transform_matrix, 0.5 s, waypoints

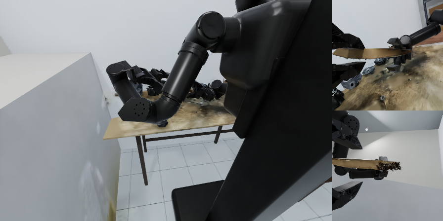R 277 191 235, -30 85 43, 6 47 -88, 79. L 306 274 276, 57 -75 -35, 6 46 -89, 30. Camera -447 413 555, 82 -12 -55, -15 -99 0
right matrix: 0.952 0.062 -0.299 0.277 0.237 0.466 0.853 0.191 0.193 -0.883 0.428 0.235; gripper: 0.079
left matrix: -0.821 0.062 0.567 0.306 -0.480 0.461 -0.746 0.274 -0.308 -0.885 -0.349 0.276; gripper: 0.030

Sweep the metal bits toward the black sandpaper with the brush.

right matrix: 0.946 0.134 -0.295 0.285 0.215 0.422 0.881 0.175 0.242 -0.897 0.371 0.223; gripper: 0.085
left matrix: -0.820 0.066 0.569 0.307 -0.483 0.455 -0.748 0.274 -0.308 -0.888 -0.341 0.276; gripper: 0.000
